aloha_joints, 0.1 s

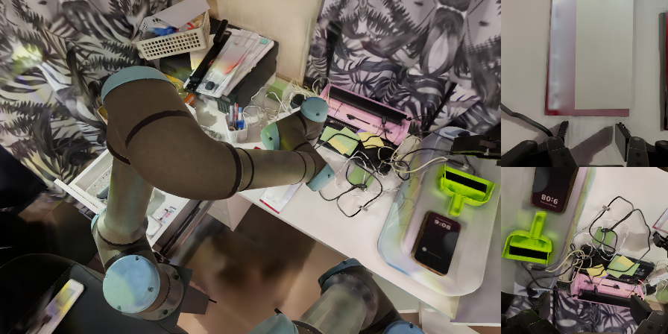R joints 44 -127 111 -95 -69 -40, 373 -362 416, 49 2 -87, 2 100 3, 87. L joints 44 -61 101 -131 -90 -24, 514 -40 15, 0 1 -100, 37 93 1, 54. Camera -10 20 873, 49 11 -87, 22 -98 0
[0.762, -1.062, 1.763, -2.279, -1.577, -0.419, 0.62, 0.773, -2.222, 1.939, -1.660, -1.210, -0.691, 1.00]

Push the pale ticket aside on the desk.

[0.762, -1.057, 1.765, -2.285, -1.577, -0.420, 0.61, 0.773, -2.222, 1.939, -1.660, -1.210, -0.691, 1.00]
